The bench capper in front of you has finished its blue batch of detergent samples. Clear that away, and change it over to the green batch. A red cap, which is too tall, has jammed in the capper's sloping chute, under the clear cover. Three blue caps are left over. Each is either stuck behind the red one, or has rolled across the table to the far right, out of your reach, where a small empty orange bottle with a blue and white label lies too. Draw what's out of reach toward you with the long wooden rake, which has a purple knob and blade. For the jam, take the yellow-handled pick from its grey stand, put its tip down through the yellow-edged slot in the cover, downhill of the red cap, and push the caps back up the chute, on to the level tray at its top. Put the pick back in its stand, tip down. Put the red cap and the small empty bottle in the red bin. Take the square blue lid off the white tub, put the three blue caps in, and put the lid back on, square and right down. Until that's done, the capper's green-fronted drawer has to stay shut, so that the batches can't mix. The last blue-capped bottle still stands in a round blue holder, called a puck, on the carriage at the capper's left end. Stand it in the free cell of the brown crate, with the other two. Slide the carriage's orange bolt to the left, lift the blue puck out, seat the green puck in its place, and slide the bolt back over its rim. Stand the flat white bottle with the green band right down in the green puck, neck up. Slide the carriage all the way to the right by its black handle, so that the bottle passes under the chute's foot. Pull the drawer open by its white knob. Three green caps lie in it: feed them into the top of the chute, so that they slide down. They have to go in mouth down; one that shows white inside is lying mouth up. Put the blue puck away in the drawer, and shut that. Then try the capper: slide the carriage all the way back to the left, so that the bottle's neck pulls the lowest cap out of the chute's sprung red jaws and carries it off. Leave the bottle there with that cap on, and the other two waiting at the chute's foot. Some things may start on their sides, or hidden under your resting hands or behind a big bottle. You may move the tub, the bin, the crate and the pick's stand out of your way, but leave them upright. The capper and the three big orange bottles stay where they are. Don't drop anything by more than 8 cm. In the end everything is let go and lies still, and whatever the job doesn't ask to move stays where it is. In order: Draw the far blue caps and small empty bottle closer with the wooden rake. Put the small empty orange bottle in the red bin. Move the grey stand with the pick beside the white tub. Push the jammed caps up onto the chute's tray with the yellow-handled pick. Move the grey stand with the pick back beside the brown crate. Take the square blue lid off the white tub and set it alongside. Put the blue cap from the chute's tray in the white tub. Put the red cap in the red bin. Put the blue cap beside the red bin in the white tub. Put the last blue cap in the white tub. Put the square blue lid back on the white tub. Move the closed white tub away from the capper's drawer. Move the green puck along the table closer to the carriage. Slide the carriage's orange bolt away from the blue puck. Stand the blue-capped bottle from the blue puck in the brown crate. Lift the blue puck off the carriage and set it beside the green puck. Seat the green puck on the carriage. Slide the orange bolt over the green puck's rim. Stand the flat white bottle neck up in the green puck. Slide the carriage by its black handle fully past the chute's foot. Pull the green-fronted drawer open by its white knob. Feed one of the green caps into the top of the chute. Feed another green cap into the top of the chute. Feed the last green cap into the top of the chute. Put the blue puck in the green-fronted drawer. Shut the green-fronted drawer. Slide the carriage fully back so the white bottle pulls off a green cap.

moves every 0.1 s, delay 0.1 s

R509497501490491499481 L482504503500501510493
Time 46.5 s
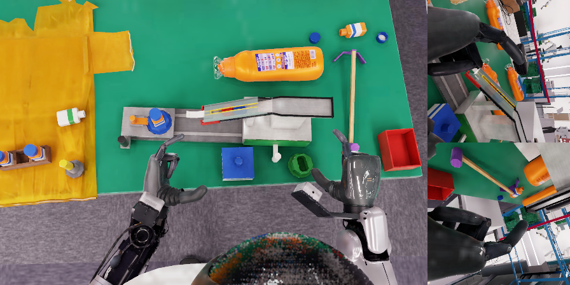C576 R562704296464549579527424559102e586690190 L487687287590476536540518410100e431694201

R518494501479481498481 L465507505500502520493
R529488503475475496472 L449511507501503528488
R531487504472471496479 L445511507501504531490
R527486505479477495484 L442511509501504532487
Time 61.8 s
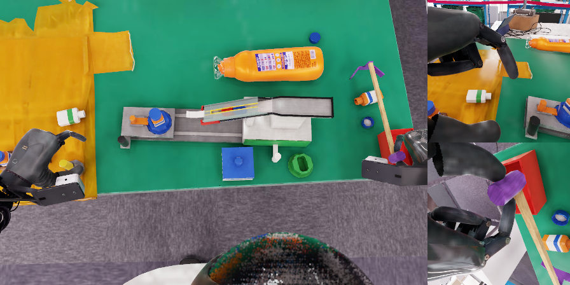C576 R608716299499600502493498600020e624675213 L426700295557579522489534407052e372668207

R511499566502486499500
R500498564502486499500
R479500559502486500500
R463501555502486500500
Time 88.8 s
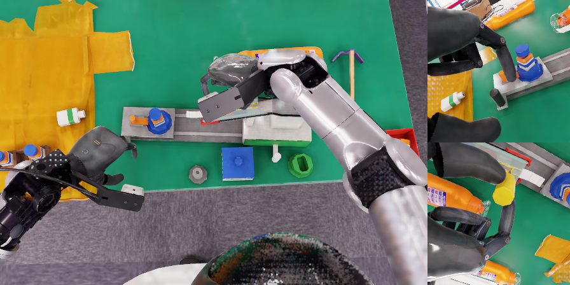C576 R498696324460586468431495573016e573661275 L450710290523597497449509415045e382677225

R504506499
R503505500
R503506500
R504507499
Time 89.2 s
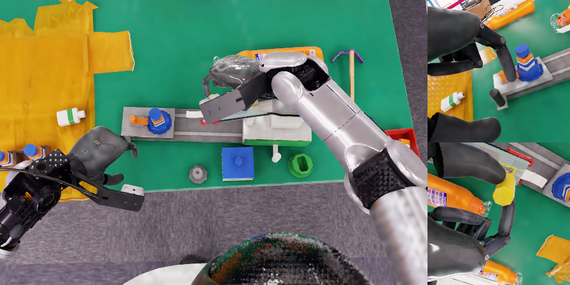C576 R499697324460586469432494573016e574662274 L450710290523597497449509415045e382677225

R504507499
R504507499
R504506499
R504506499
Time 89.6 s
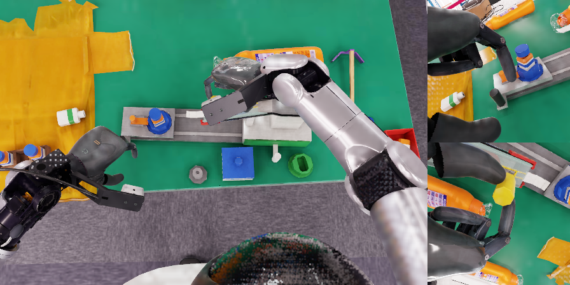C576 R500699323460586469432494573016e575663274 L450710290523597497449509415045e382677225

R503505500
R502503500
R501502499
hold
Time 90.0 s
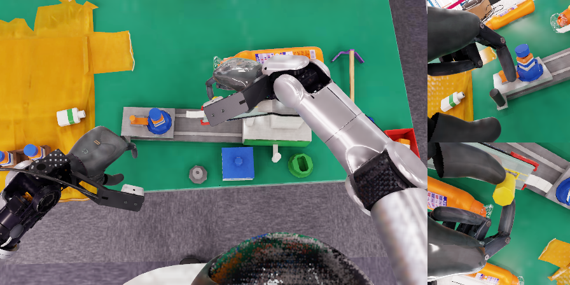C576 R501701323460586469432495573016e575663274 L450710290523597497449509415045e382677225

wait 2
R505498500
R509495499
R512493500
R513492500
R519489499
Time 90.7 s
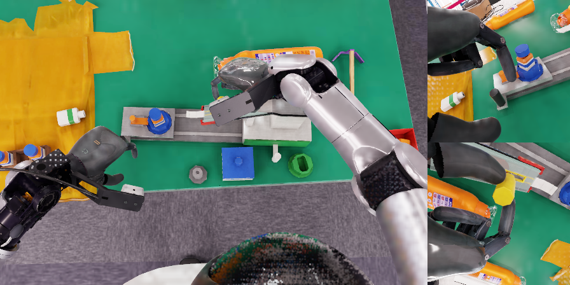C576 R504699323460586469432495573016e579663273 L450710290523597497449509415045e382677225

R524487499
R526486500
R526486499
R526486499
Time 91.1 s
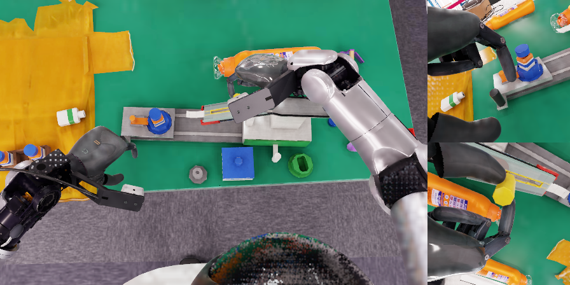C576 R513693323460586469432495573016e587663273 L450710290523597497449509415045e382677225

R526486499
R525485499
R525485500
R526484500
